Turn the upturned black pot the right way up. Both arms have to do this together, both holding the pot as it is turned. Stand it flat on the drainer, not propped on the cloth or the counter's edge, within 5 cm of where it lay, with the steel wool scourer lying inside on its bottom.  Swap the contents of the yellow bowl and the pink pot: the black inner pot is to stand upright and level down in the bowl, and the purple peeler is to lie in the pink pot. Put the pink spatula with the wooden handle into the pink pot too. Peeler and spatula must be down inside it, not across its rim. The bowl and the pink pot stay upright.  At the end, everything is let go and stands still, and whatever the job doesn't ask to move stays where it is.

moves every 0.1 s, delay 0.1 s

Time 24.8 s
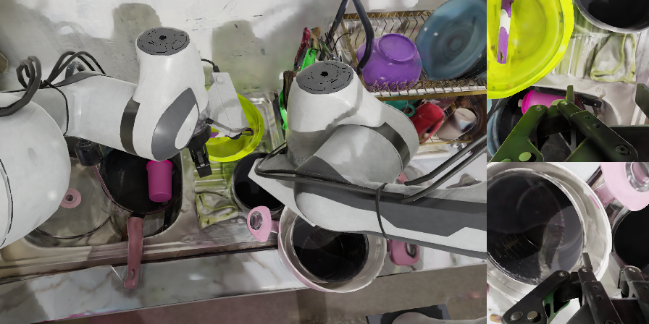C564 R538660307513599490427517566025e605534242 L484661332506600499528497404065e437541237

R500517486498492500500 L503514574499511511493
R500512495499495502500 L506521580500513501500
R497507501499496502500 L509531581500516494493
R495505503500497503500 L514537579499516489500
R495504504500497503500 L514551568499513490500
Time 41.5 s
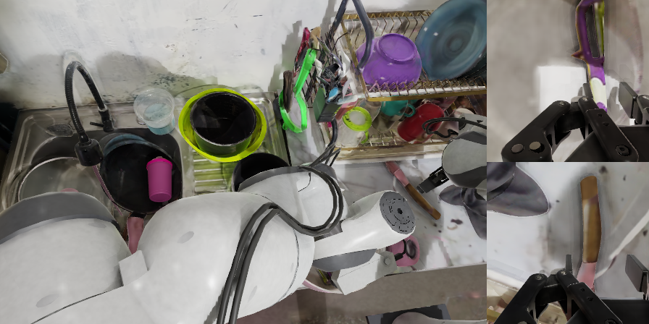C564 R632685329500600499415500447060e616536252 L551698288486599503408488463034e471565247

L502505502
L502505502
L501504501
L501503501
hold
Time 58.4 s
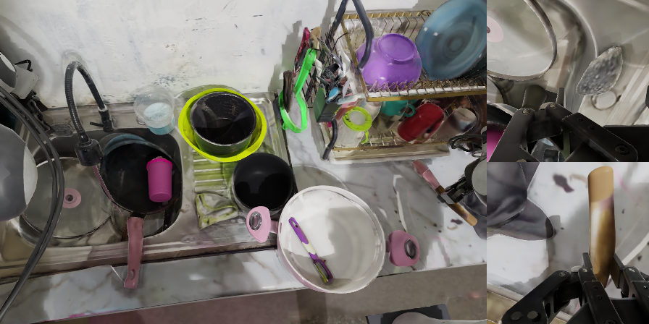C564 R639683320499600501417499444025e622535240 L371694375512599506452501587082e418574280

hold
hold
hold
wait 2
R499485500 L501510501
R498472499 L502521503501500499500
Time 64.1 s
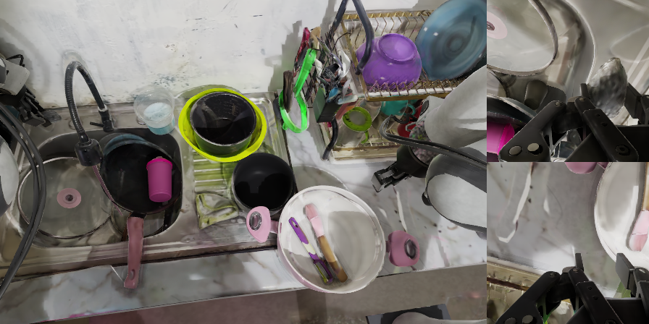C564 R585655315499600501407500462040e623538213 L371689375514599507451500587039e416570278

L499501502
hold
hold
hold
hold
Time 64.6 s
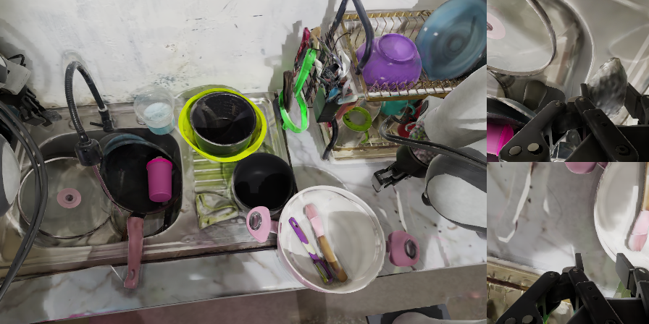C564 R585655315499600501408500462040e624538213 L371689376514599507452500588039e416570278

hold
L501494487500495500490
L502488475500490500490
L505476452501481499490
L510465433502474499490
L517455416503469497490
L522450405504467496490
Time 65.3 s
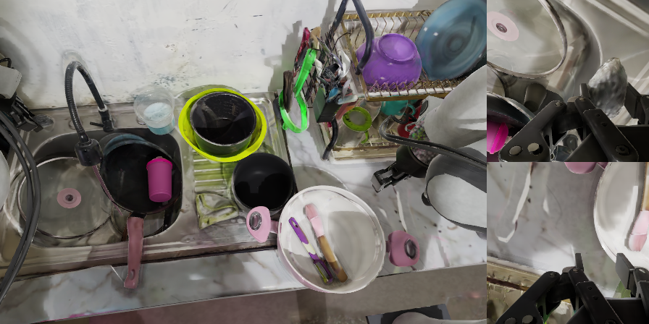C564 R585655315499600501408500462040e624538213 L367683364510599510434499575039e417561268

L530451399504466496490
L537453397504465495490
L548459405504467494490
L549471429505476493490
L554474439506478492490
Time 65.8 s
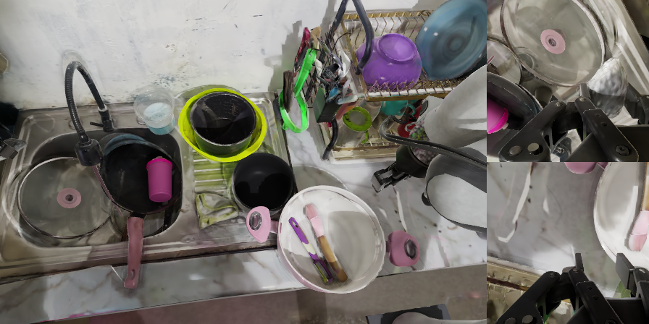C564 R585655315499600501408500462040e624538213 L369669336502599513410496544039e416541242

L545481457506483494490
L556479455504484496490
L568476451502485497490
L583475451501485497490
L592476452500486497490
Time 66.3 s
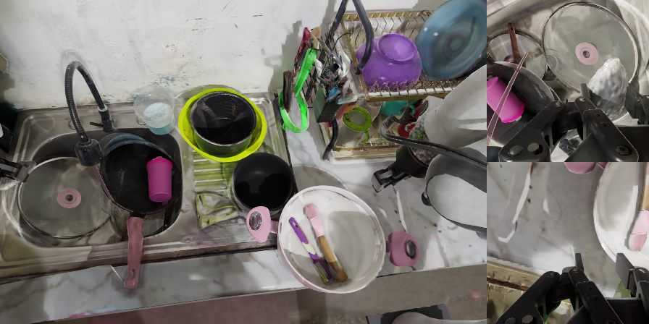C564 R585655315499600501407500462040e624538213 L385663319501599513403498523039e407535215

L596480459499486498490
L595484465498486499490
L594489474498486500490
L594493482497486501490
L597496493498486499490
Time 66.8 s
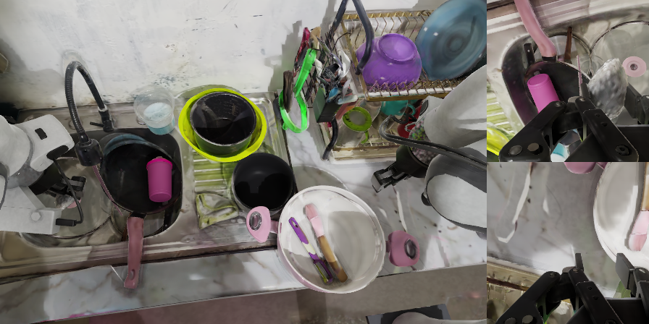C564 R585655315499600501407500462040e624538213 L419658307499600510400499506039e409535198

L599499500498486498490
L598501511498486498490
L597504520498487498490
L597507526497487498490
L598509530497487498490
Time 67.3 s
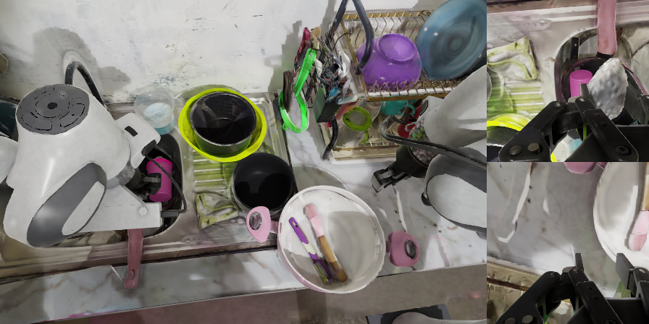C564 R585655315499600501407500462040e624538213 L453657308498600509400499491038e416534206

L598510532497487498490
L599510532497487498490
L599510532496487498490
L599509532496487499490
L597514532497486499490
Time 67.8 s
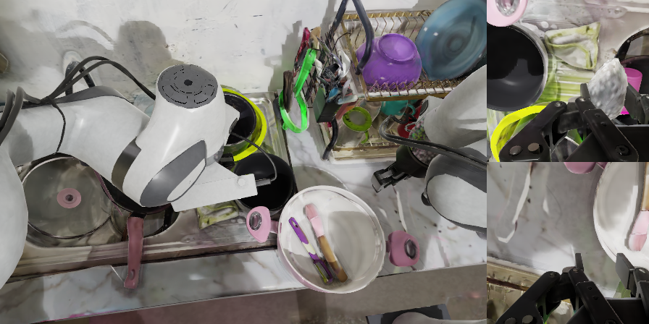C564 R585655315499600501407500462040e624538213 L490659319498600507403500474038e432538229

L596520533497486500490
L580542528498490500490
L566562525499493500490
L544575517499496501490
L530579514
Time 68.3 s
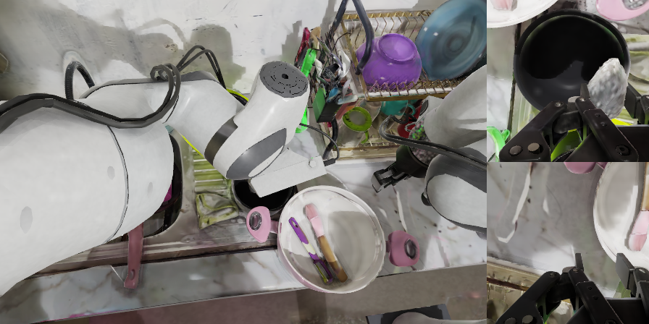C564 R585655315499600501407500462040e624538213 L515671326497600504407499464038e446548246

L519566510
L514551509
L511538507
L511530505503499498490
L510527503503500498490
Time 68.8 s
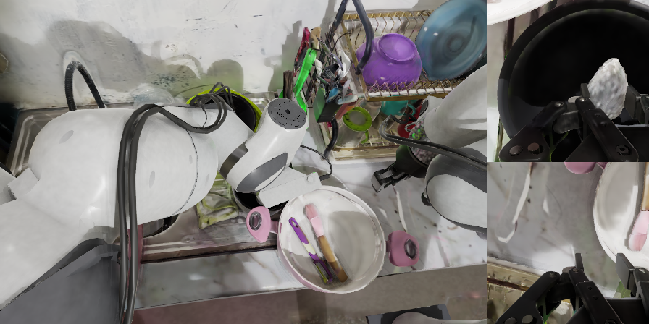C564 R585655315499600501407500462040e624538213 L519695328497600502407498462038e455561258

L509528502503500499490
L508519502503500499518
L509510502503500499518
L509502502502500499518
L508498502502499499511
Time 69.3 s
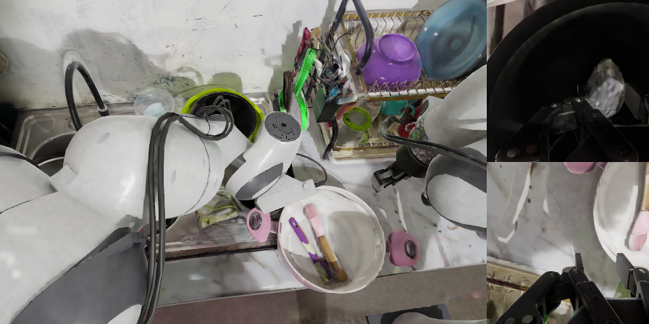C564 R585655315499600501407500462040e624538213 L520704329497600502407498463053e457565261

L508486501
L506476500
L503458499
L499443497
L494428493
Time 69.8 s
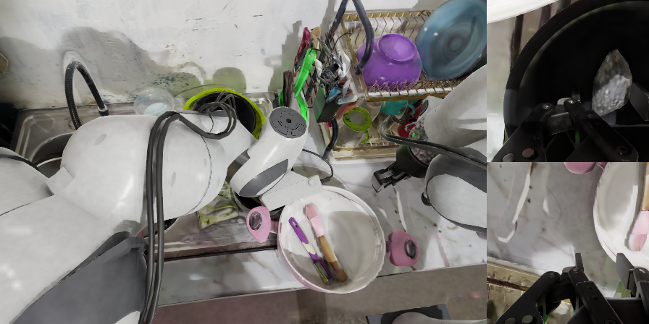C564 R585655315499600501407500462040e624538213 L523698331498600505407500462056e457563259

L491420488
L481425479
L471433470
L466451465497501499500
L463465464496502499500
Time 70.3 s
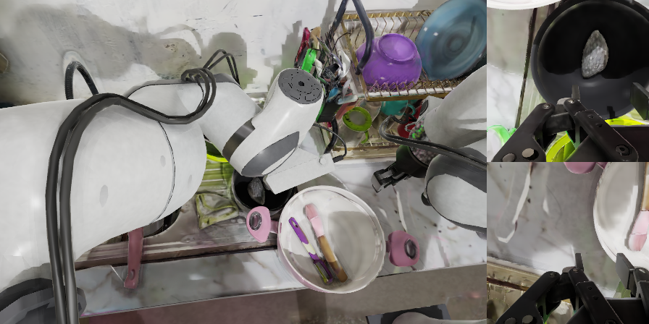C564 R585655315499600501407500462040e624538213 L519672331497600508408500461056e450552250

L471480469496502499500
L481490475496502499500
L489496480497502498500
L494498484497502498500
L496499486497502498500
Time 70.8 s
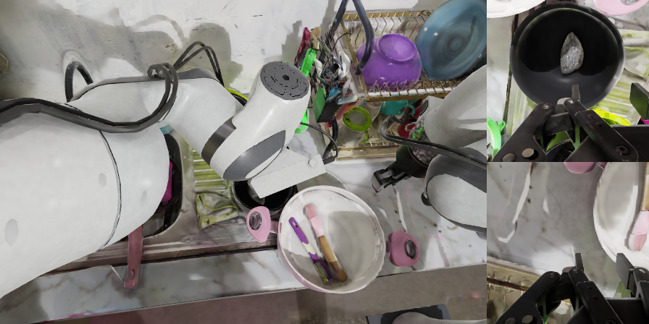C564 R585655315499600501407500462040e624538213 L512666326496600507408499461056e444545243

L497498488497502498500
L498497490498501498500
L498497494
L499498497
hold
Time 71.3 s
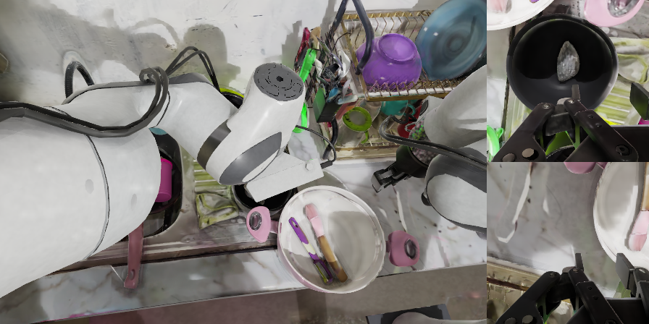C564 R585655315499600501407500462040e624538213 L511665323497600505408499462056e443544242

hold
L501501501
L501501502
L501501502
L501501502
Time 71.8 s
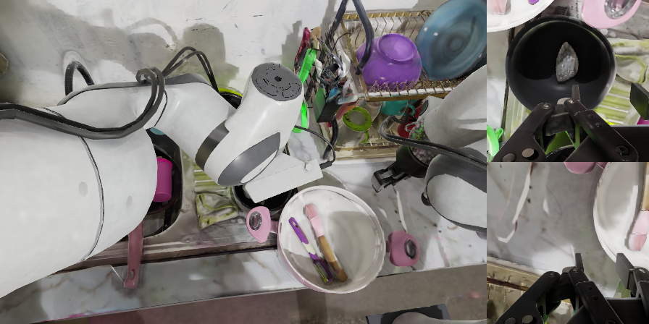C564 R585655315499600501407500462040e624538213 L511665322498600505407500462056e442544241

L501501501
L501501501
hold
hold
hold
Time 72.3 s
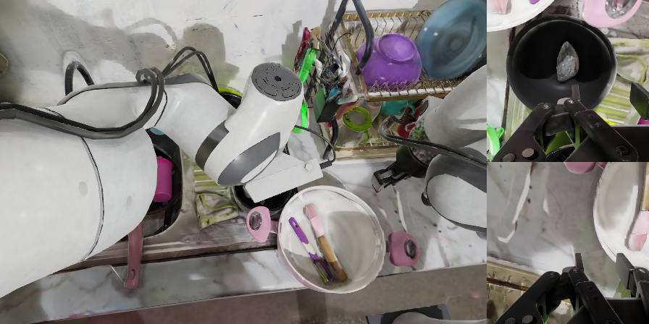C564 R585655315499600501407500462040e624538213 L511665323498600505407500462056e442544241

hold
hold
hold
hold
hold
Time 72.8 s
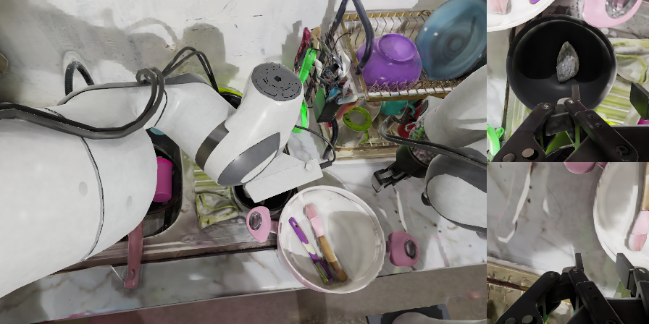C564 R585655315499600501407500462040e624538213 L511665323498600505407500462056e442544241

hold
hold
hold
hold
hold
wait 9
done
